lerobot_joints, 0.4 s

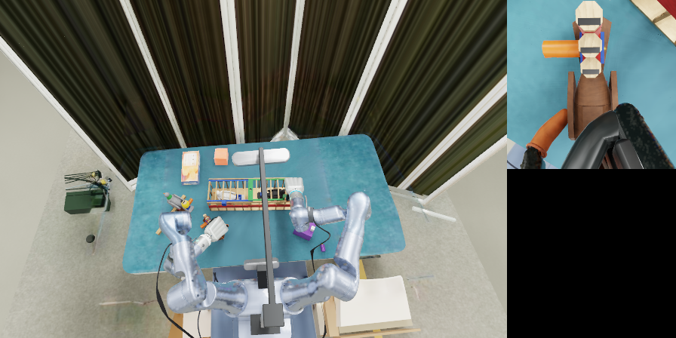R joints 67 -73 41 -118 24 84 -72, 438 -144 186, 4 54 -84, 100 -8 -1, 36, tips -39 91 118, -59 121 141, -43 77 79, -57 76 66, -73 78 57. L joints -74 -92 50 -114 51 102 53, 315 201 71, 7 8 -99, 61 -80 -1, 49, tips 16 88 127, 34 135 143, 30 84 80, 44 81 69, 59 84 56. Camera -103 22 1354, 51 -1 -86, -6 -100 -2
{"right_j1.pos": 66.8, "right_j2.pos": -73.1, "right_j3.pos": 40.6, "right_j4.pos": -117.8, "right_j5.pos": 24.4, "right_j6.pos": 84.1, "right_j7.pos": -72.4, "right_grip.pos": 36, "right_thumb_x.pos": -38.6, "right_thumb_y.pos": 90.8, "right_thumb_z.pos": 118.5, "right_index_x.pos": -58.8, "right_index_y.pos": 120.7, "right_index_z.pos": 140.5, "right_middle_x.pos": -42.7, "right_middle_y.pos": 77.1, "right_middle_z.pos": 78.8, "right_ring_x.pos": -56.9, "right_ring_y.pos": 76.3, "right_ring_z.pos": 66.1, "right_little_x.pos": -72.7, "right_little_y.pos": 78.2, "right_little_z.pos": 56.7, "left_j1.pos": -73.7, "left_j2.pos": -92.1, "left_j3.pos": 49.9, "left_j4.pos": -113.6, "left_j5.pos": 51.4, "left_j6.pos": 102.2, "left_j7.pos": 52.6, "left_grip.pos": 49, "left_thumb_x.pos": 15.5, "left_thumb_y.pos": 88.2, "left_thumb_z.pos": 126.6, "left_index_x.pos": 34.3, "left_index_y.pos": 135.2, "left_index_z.pos": 142.9, "left_middle_x.pos": 30.0, "left_middle_y.pos": 83.6, "left_middle_z.pos": 79.8, "left_ring_x.pos": 44.3, "left_ring_y.pos": 81.3, "left_ring_z.pos": 69.1, "left_little_x.pos": 58.6, "left_little_y.pos": 84.1, "left_little_z.pos": 56.2}

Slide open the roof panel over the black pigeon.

{"right_j1.pos": 64.0, "right_j2.pos": -74.8, "right_j3.pos": 38.8, "right_j4.pos": -116.2, "right_j5.pos": 19.5, "right_j6.pos": 80.5, "right_j7.pos": -71.2, "right_grip.pos": 34, "right_thumb_x.pos": -38.6, "right_thumb_y.pos": 90.8, "right_thumb_z.pos": 118.5, "right_index_x.pos": -58.8, "right_index_y.pos": 120.7, "right_index_z.pos": 140.5, "right_middle_x.pos": -42.7, "right_middle_y.pos": 77.1, "right_middle_z.pos": 78.8, "right_ring_x.pos": -56.9, "right_ring_y.pos": 76.3, "right_ring_z.pos": 66.1, "right_little_x.pos": -72.6, "right_little_y.pos": 78.2, "right_little_z.pos": 56.6, "left_j1.pos": -75.7, "left_j2.pos": -89.1, "left_j3.pos": 51.0, "left_j4.pos": -117.7, "left_j5.pos": 52.8, "left_j6.pos": 103.6, "left_j7.pos": 52.9, "left_grip.pos": 0, "left_thumb_x.pos": 15.5, "left_thumb_y.pos": 88.2, "left_thumb_z.pos": 126.6, "left_index_x.pos": 34.3, "left_index_y.pos": 134.7, "left_index_z.pos": 142.9, "left_middle_x.pos": 30.0, "left_middle_y.pos": 83.6, "left_middle_z.pos": 79.8, "left_ring_x.pos": 44.3, "left_ring_y.pos": 81.3, "left_ring_z.pos": 69.1, "left_little_x.pos": 58.5, "left_little_y.pos": 84.1, "left_little_z.pos": 56.2}
